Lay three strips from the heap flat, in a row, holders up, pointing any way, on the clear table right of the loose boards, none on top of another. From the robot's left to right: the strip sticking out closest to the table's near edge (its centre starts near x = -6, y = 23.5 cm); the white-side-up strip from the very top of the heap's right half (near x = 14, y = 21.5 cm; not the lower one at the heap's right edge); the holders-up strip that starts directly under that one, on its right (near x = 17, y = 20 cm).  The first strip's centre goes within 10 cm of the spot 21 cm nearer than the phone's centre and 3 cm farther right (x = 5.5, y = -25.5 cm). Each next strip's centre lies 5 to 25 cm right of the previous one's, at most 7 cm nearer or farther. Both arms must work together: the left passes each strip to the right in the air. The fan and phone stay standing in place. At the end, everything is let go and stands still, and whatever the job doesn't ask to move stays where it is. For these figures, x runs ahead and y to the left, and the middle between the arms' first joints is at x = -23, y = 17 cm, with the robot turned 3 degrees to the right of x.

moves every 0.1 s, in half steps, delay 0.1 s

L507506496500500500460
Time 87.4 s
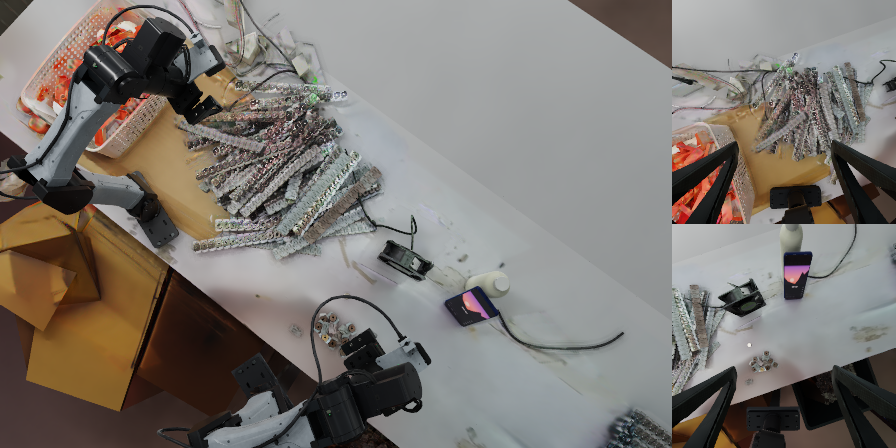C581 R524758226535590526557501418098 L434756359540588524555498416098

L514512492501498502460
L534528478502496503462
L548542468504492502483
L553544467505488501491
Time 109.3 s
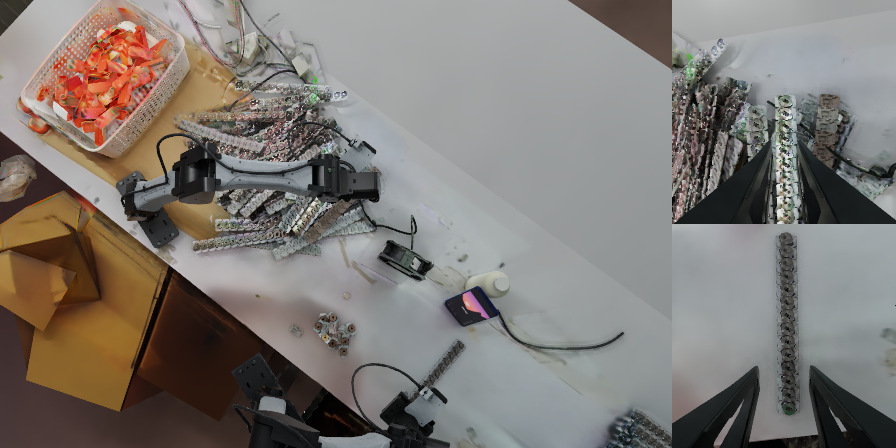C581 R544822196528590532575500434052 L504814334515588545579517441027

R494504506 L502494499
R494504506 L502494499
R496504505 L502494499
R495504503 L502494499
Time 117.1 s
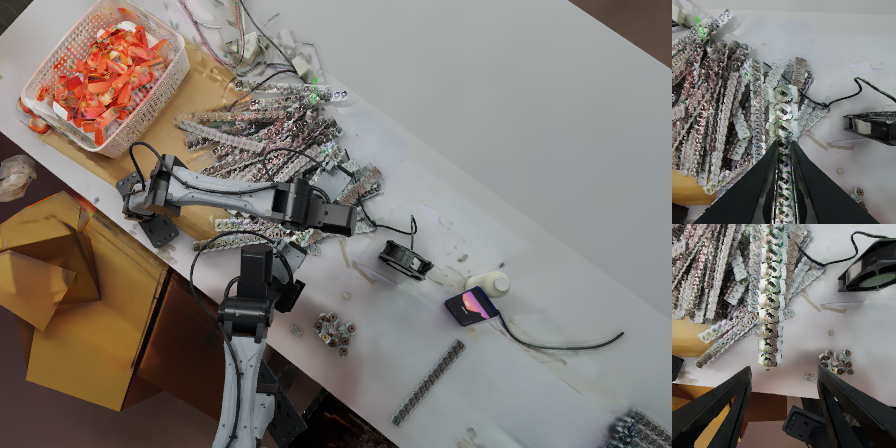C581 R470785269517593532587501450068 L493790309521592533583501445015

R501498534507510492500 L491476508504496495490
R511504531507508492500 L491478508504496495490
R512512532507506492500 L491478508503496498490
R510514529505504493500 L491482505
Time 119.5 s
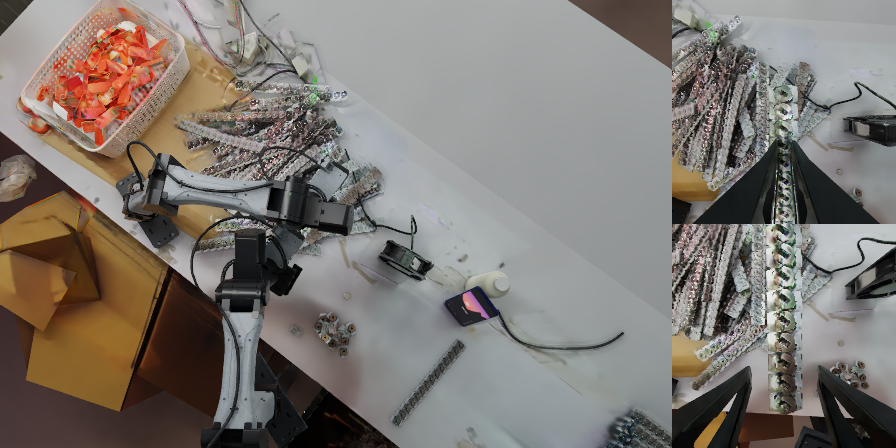C581 R470791276522592534585499447050 L492787310521591535584501446015

R498500501501500502460
R498500501501500502470
R498500501501500502471
R498500501501500502471
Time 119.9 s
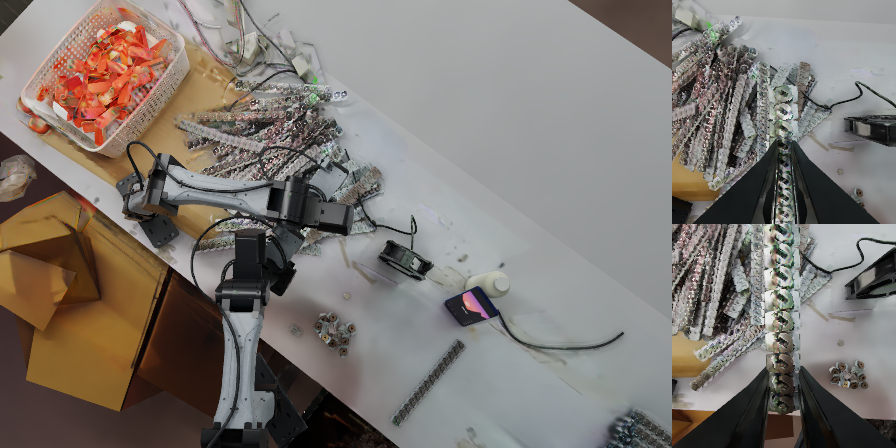C581 R470791276522592534585499447030 L491787310521591535584501446015

R498500501501500502471
R498500501 L502500499499500498538
R498500501 L502500499499500498538
L502500499500500500529
hold
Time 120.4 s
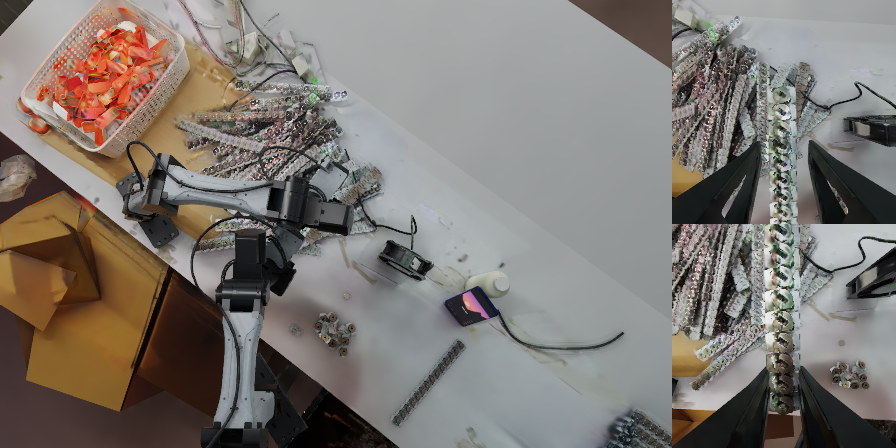C581 R470791276522592534585499447030 L492787310522591535584500446052

hold
hold
L497504499
R497498495 L498494501500500500512
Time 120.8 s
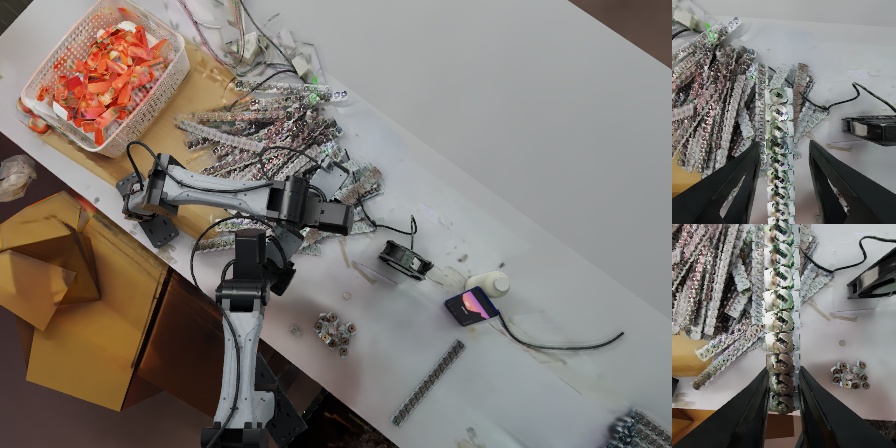C581 R470791276521592534585500447030 L492787310522591535584500446052

R495496491 L500486504500500500512
R489498481 L502464508500500500506
R485496469 L501448513
R499492445 L482454522501508506500
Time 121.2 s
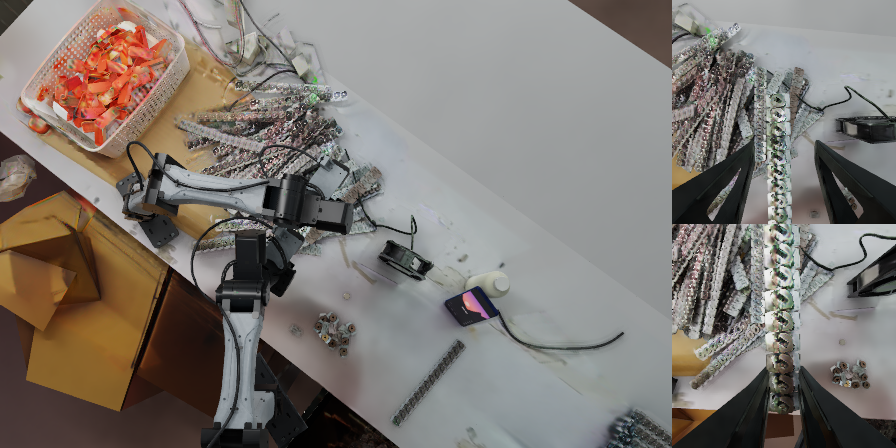C581 R469792274521592533585500447030 L494778309528590534584494446063

R516490427 L458476527502514512500
R521492435 L453504527504514519500
R532494435497502499490 L445502525501518511500
R539500436495502499490 L445498520499522503500
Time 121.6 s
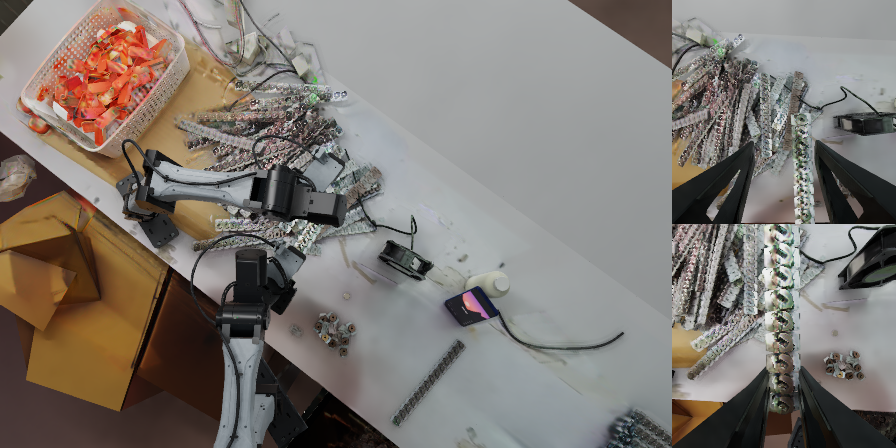C581 R472790266522591536584502446030 L489775312526590533581498442063

R548504422493500500490 L436516505499526498481
R549500417493498500490 L444524491498526492481
R546498419494496501490 L452534477499528489489
R542500421494494501490 L458542467498528488500
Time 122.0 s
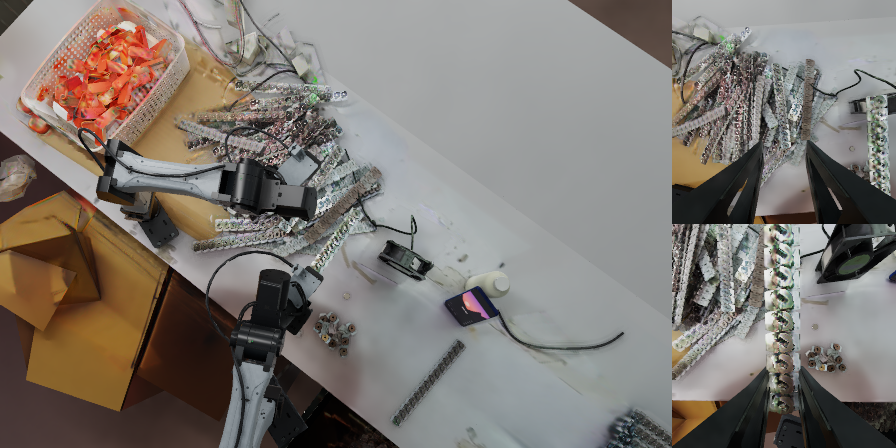C581 R482789254524591535580501441030 L474778313528591530575499433045

R538504421492492502490 L460546458496530489500
R536504422492490502490 L459546457496528489500
R535504425494488501490 L457544458496528489500
R534504427495488503490 L455546457498528488500
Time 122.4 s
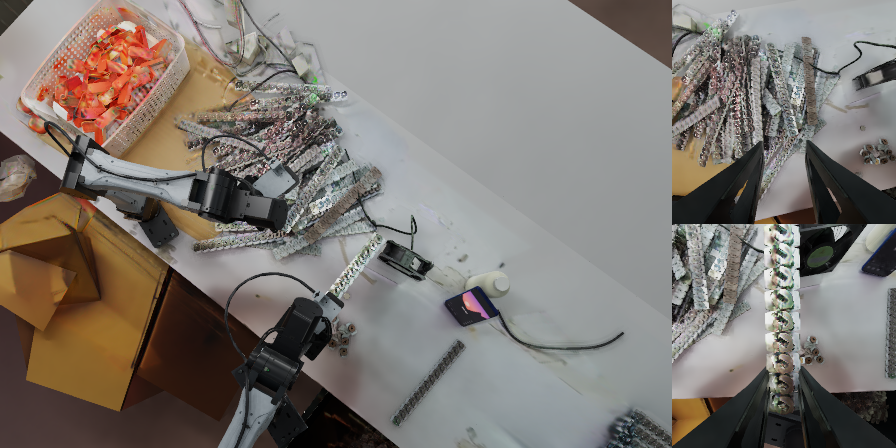C581 R491789242526591533578501437030 L464785306535590525564496424045

R533504428495486503490 L453548458496528489500
R532504431496484505490 L451548459497526490500
R529504435496482505490 L451548459497526490500
R527502438498482504490 L451548459497526490500
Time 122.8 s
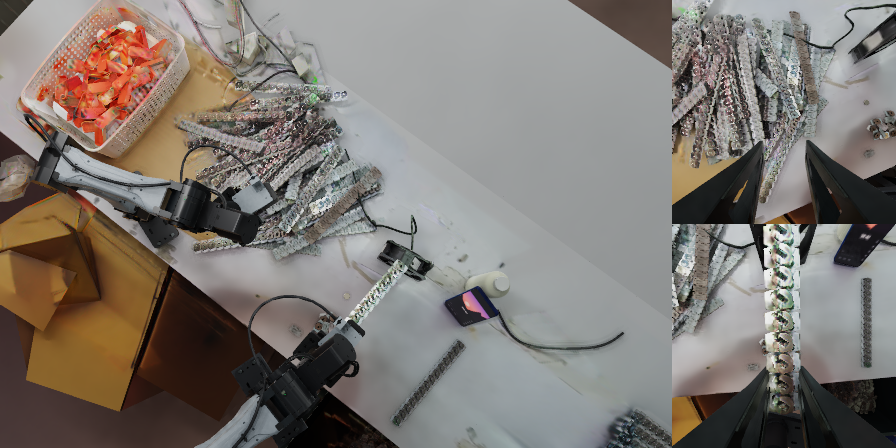C581 R501789228527592530575499434030 L454793300542589519553493416045

R527500443500480504490 L448550461497526490500
R533496444502482503490 L448550461497524490500
R536490447503482501490 L448550461498524492500
R539496455504482500490 L448550461498522492500
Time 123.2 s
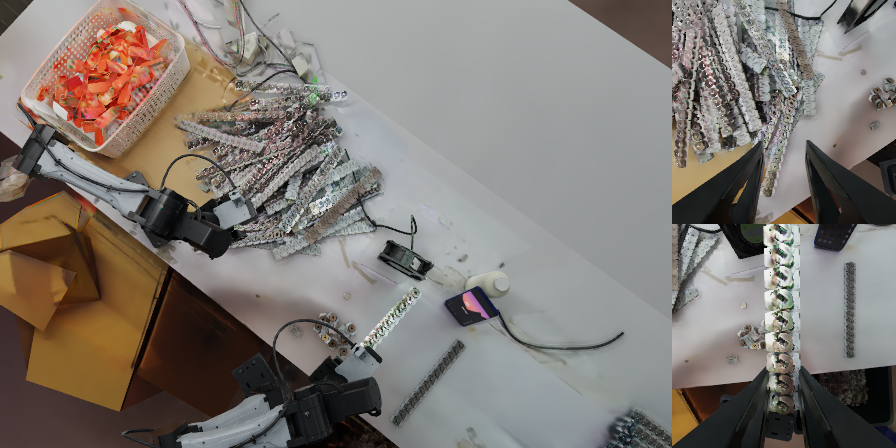C581 R508791215525593528574501433030 L443800293547588510539490409045

R541506458505482497490 L447550464499520491500
R542516460506484499490 L444552467499518491500
R549522461505486497490 L453556478499516491500
R553526460506486494490 L464560489499514491500
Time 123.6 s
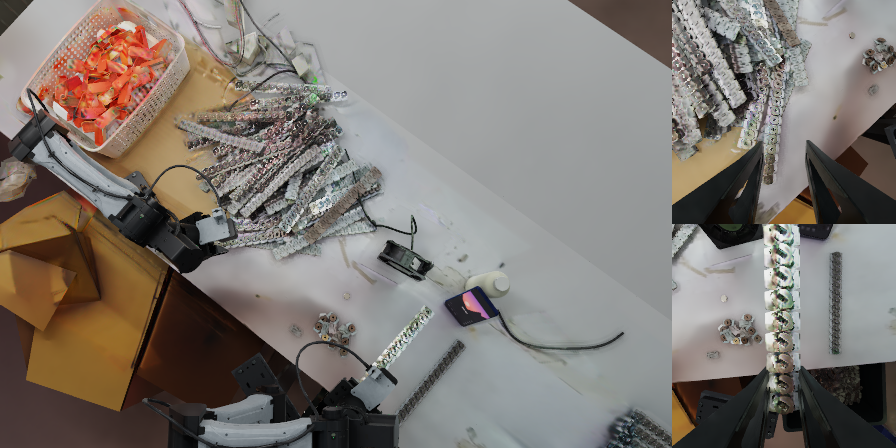C581 R515795206522593528575502433030 L432808286550586501524487404045

R556528461506488494490 L471564494501514490500
R558530460505490493490 L485550497501510490500
R558532460505492493490 L497536499499506491500
R560530459505492493490 L508524502499502491500
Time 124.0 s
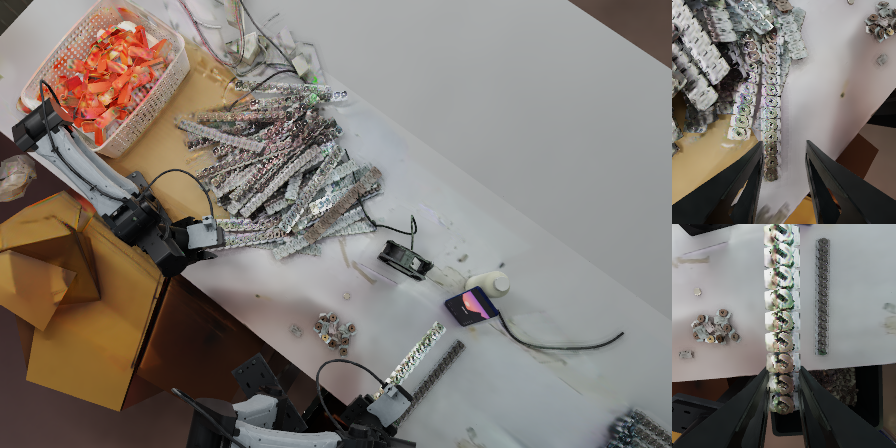C581 R523802197521593528575503434030 L427816286552585497517487402045

R561530458505494493490 L509516504500500493500
R565528456505494493490 L507512505
R566526455505494493490 L507508505
R571524455505496493490 L506510506
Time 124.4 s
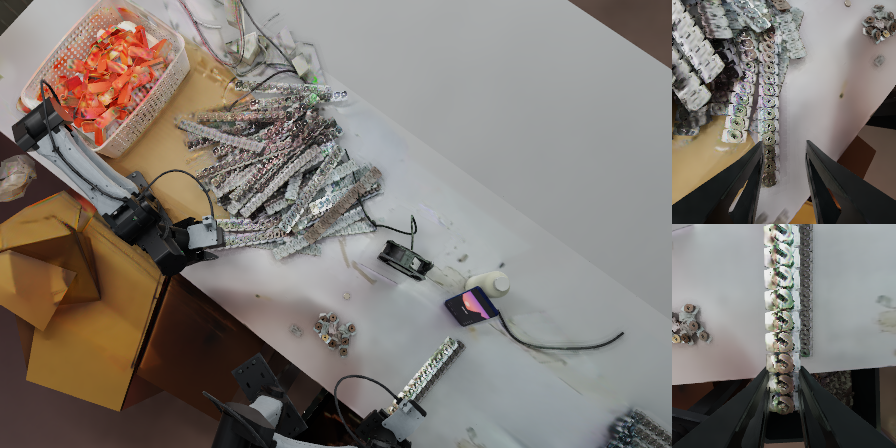C581 R531810188521594528575503433030 L428817285554584495516484403045

R573524458505496493490 L505510509
R573524463505496493490 L505510509
R573526463506498494490 L502510508
R574528464506498494490 L503506505
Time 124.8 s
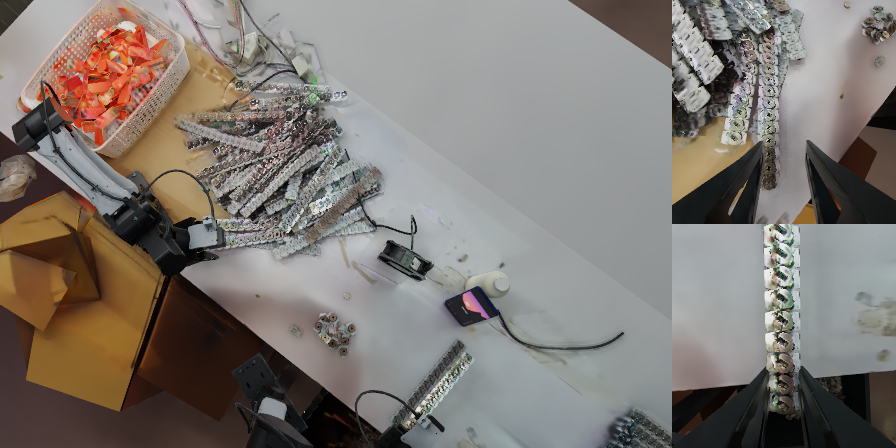C581 R542816180523593528574502433030 L428817286555584496516485402045

R571528466507500496490 L502504503
R556544477505498497490
R542560485506498499490
R525554495506498499490
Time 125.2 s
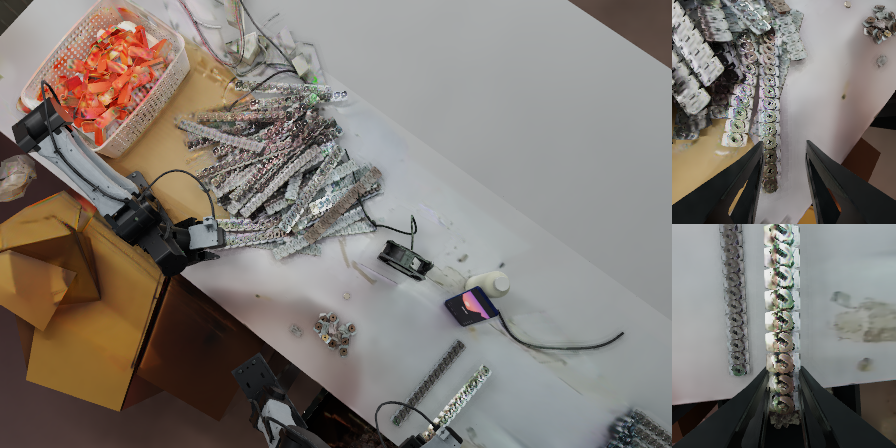C581 R551823174524593527574501432030 L429818286555583497515486402045

R516544500506498499490
R509534504507498496490
R502528508506498499490
R494530513508498502490
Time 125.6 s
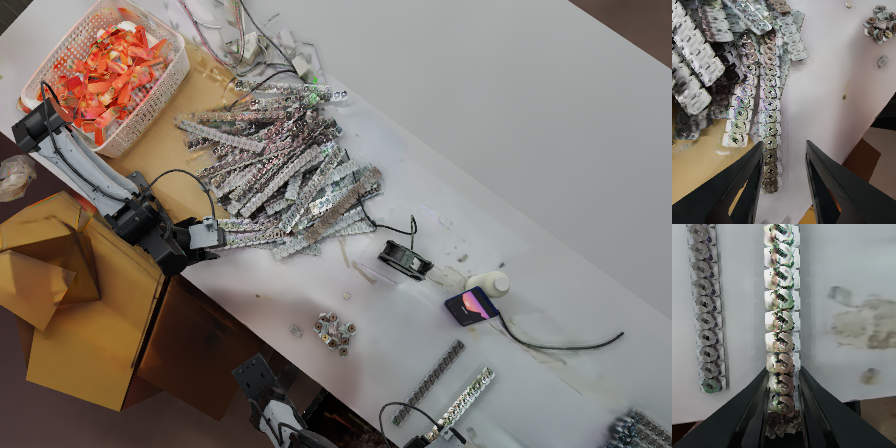C581 R554829173526593526573499432030 L429818286555584497516486402045

R492522514509498504524
R492514514509498504524
R492512514509498504521
R490512515510498506500
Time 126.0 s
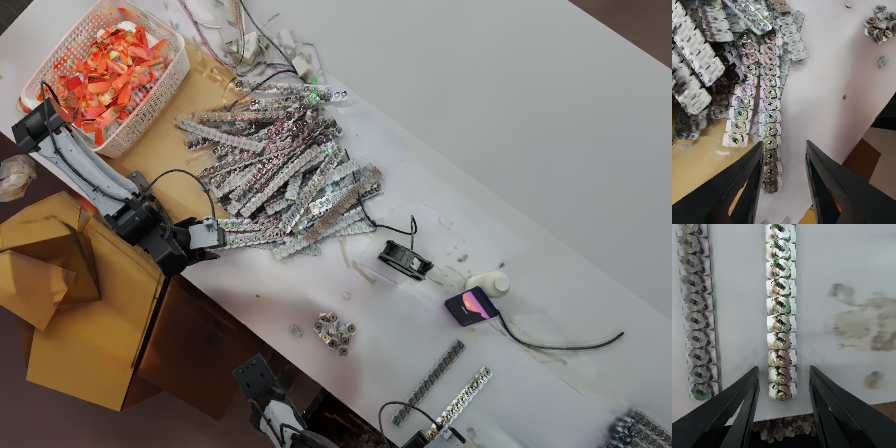C581 R554830173527593526573498432052 L429818286555584497516486402045

R488512516510498506500
R487512517510498506500
R487500514508498507500
R489484509506498506500
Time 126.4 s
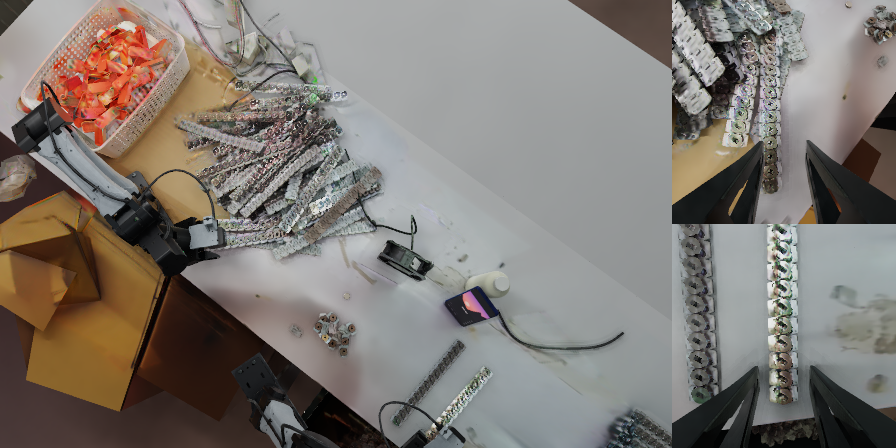C581 R554830174527592528574499432052 L429818286555584497516486402044

R492472507
R497462502
R504456500
R506454499
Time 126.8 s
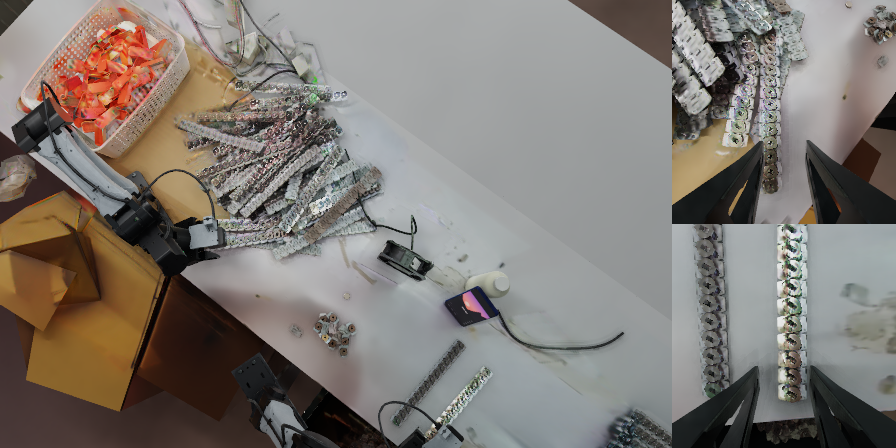C581 R552829175523592530574504433052 L429818286555584497516486402044

R506452499
R506450499
R506448499499500494500
R508446498498500492500
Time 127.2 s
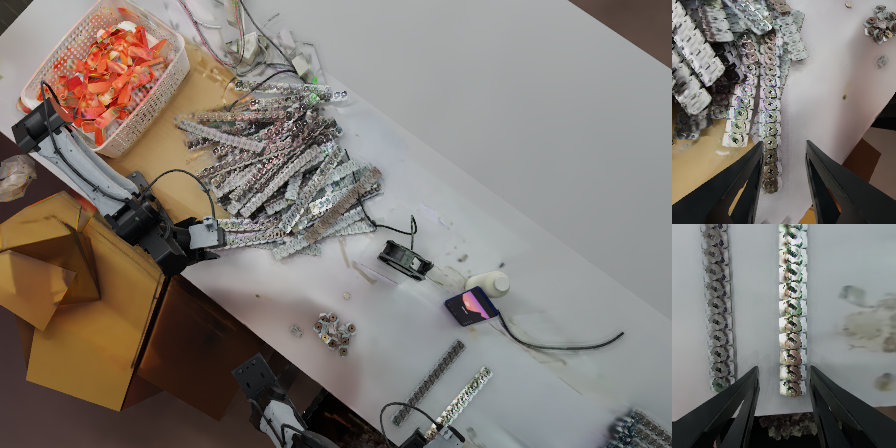C581 R552828175522593531574505433052 L429818286555584497516486402044

R508452498498500492500
R507458496498500492500
R509462495498500492500
R509464495496500493500
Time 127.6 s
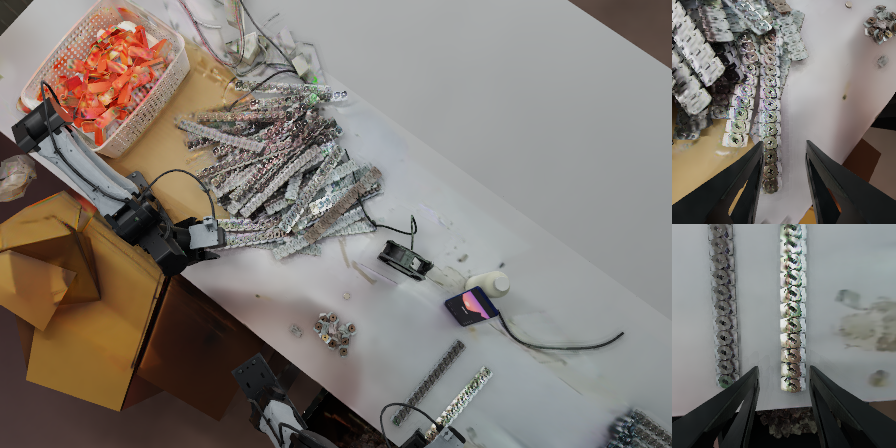C581 R552826175522592531574505433052 L429818286555584497516486402044

R510464497496500493500
R510464497496500493500
R510468497496500493500
R506480499
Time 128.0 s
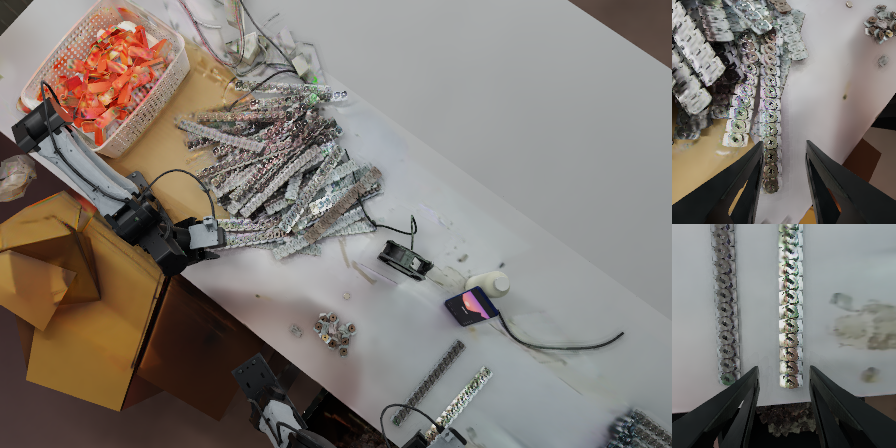C581 R553822174525592530574502433052 L428818286555584497516486402044

R500494500
R498504501
R498504501
R500504500
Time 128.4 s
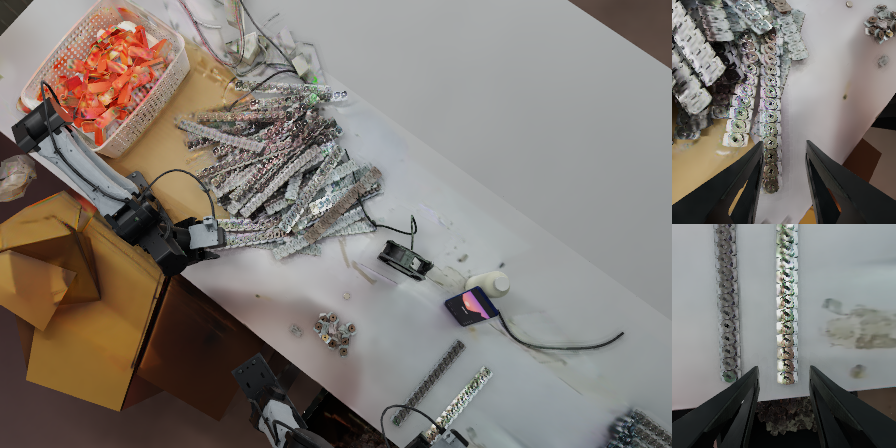C581 R553821174525592530574501433052 L428818286555584497516486402044

R499504498
R499504498
R500504500
hold
R499504498
R499504498
R499504498
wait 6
L496506500503502505500
L494512501505502509500
L490522503511502515500
L488528502514502520500
L488528502514502520500
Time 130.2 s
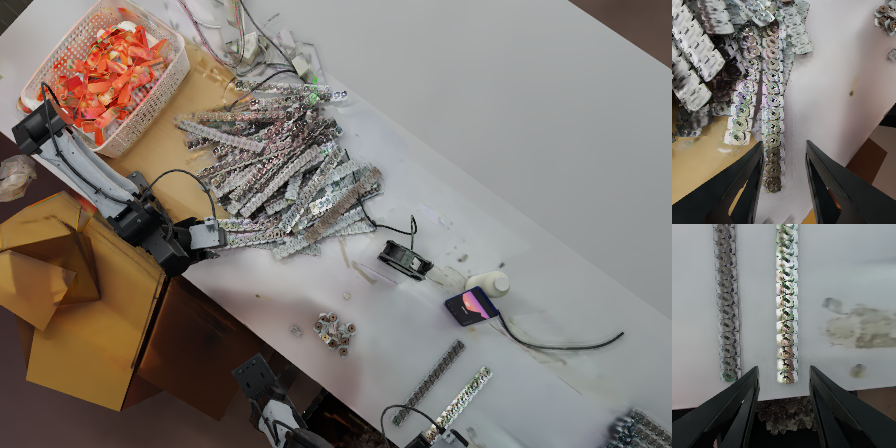C581 R553821174525592529574501433052 L427822287549587502516493402044

L491520501512502516500
L499502494504502507500
L503498494502502503500
L503498494502502503500
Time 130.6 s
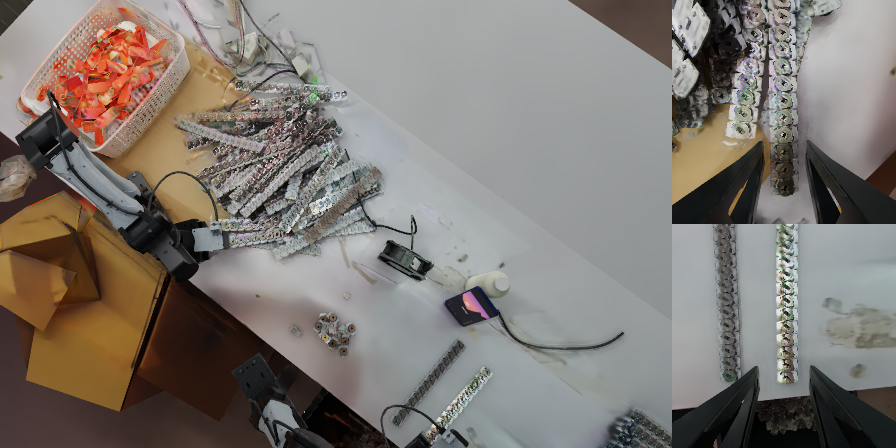C581 R553821174525592529574501433052 L425826289541591508516501401044

L503500494503502505500
L501502495505502504500
L503502494505502504500
L505500493504502502500
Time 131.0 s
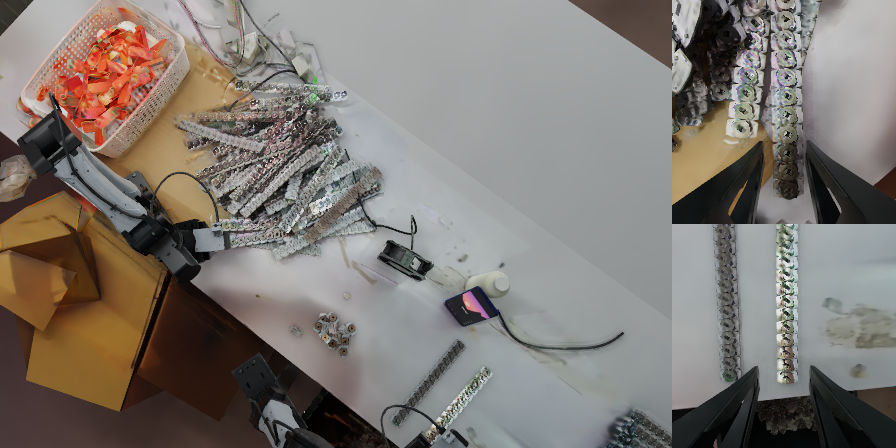C581 R553821174525592529574501433052 L423829290538592512516506402044

L506496490
L509492488499502498500
L511488487
L511488487
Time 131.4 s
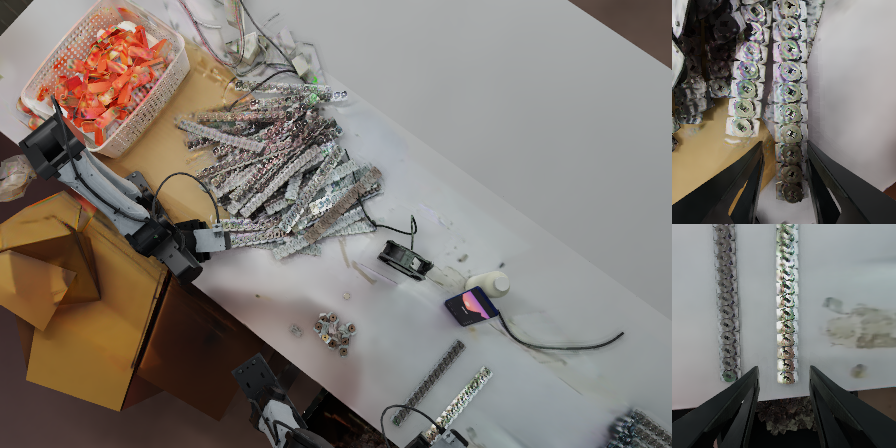C581 R553821174525592530574501433052 L423830291536592514516508402044

L511488487
L511488487
L507490489
L505494493
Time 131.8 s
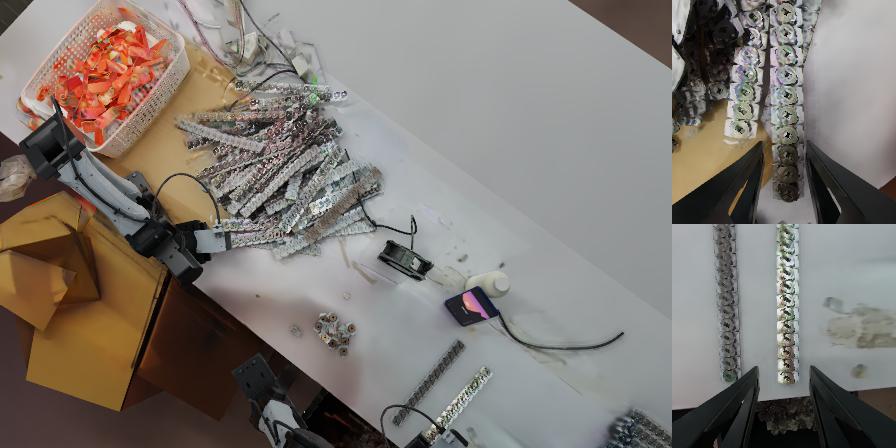C581 R553821174525592530574502433052 L424829289537592512516507402044

L502498496
hold
hold
hold
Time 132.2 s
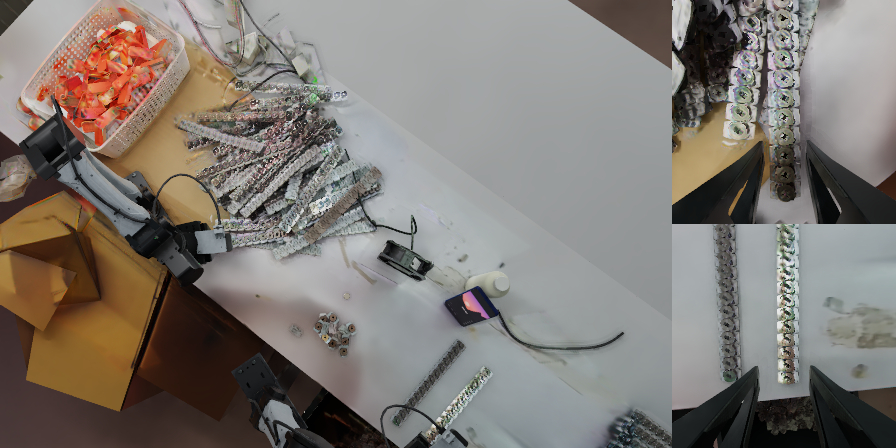C581 R553821174525592530574502433052 L424828289537592512516507402044

hold
R497496506500496500516 L500498500500500500460
R494490513500494500516 L500500500500500500460
R487480530500486500509 L500500500500500500472
R481468543502480499500 L500500500500500500472
